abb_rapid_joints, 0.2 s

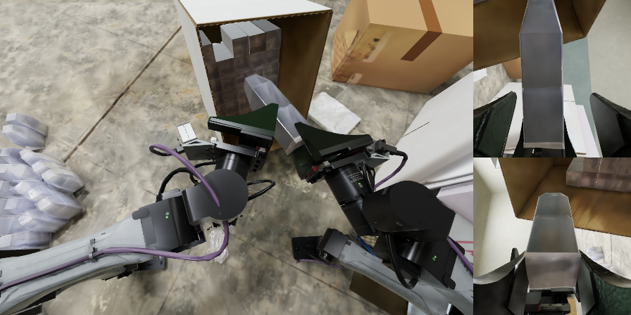R joints 49 39 54 -18 33 94, 226 -144 399, 96 28 -5, -6 2 -100, 49. L joints -73 84 79 2 -55 -92, 247 -78 411, 95 -30 -4, 3 -3 100, 87. Camera 54 -6 728, 37 -4 -93, -5 -100 3
T_ROB_R: MoveAbsJ [49.4,39.5,53.9,-18.4,33.0,94.3], vmax, fine, tool0;
T_ROB_R: g_MoveTo 49.1;
T_ROB_L: MoveAbsJ [-72.7,84.2,78.9,1.6,-54.7,-92.1], vmax, fine, tool0;
T_ROB_L: g_MoveTo 86.6;

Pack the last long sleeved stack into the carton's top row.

T_ROB_R: MoveAbsJ [43.9,47.4,57.9,-14.6,29.1,93.7], vmax, fine, tool0;
T_ROB_R: g_MoveTo 6.8;
T_ROB_L: MoveAbsJ [-74.5,75.0,70.4,-0.9,-57.2,-92.4], vmax, fine, tool0;
